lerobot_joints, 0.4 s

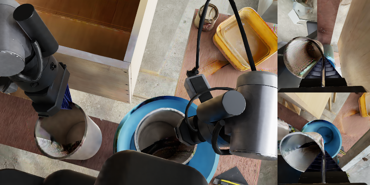R joints -83 -56 29 -127 -112 107 -27, 238 -96 347, 2 22 -98, 52 -83 -18, 8. L joints -66 90 -29 -124 127 97 -70, 224 200 337, -19 -20 -96, 97 12 -22, 8. Camera 133 2 1083, 22 6 -97, 26 -97 0
{"right_j1.pos": -83.1, "right_j2.pos": -56.5, "right_j3.pos": 28.8, "right_j4.pos": -127.0, "right_j5.pos": -111.5, "right_j6.pos": 107.3, "right_j7.pos": -26.7, "right_grip.pos": 8, "left_j1.pos": -66.1, "left_j2.pos": 89.7, "left_j3.pos": -29.2, "left_j4.pos": -123.9, "left_j5.pos": 126.5, "left_j6.pos": 97.4, "left_j7.pos": -70.0, "left_grip.pos": 7}

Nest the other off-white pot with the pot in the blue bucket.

{"right_j1.pos": -81.3, "right_j2.pos": -56.5, "right_j3.pos": 41.2, "right_j4.pos": -136.3, "right_j5.pos": -104.7, "right_j6.pos": 98.3, "right_j7.pos": -21.7, "right_grip.pos": 0, "left_j1.pos": -66.1, "left_j2.pos": 89.7, "left_j3.pos": -29.2, "left_j4.pos": -123.9, "left_j5.pos": 126.5, "left_j6.pos": 97.4, "left_j7.pos": -70.0, "left_grip.pos": 0}
